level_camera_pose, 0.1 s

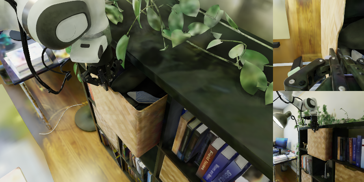R -96 480 434, 6 100 0, 80 -5 60, 6. Camera 778, 0 76 65, 100 0 0
R476620358506600500580495560006

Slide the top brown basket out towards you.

R467614354500600501578499562000
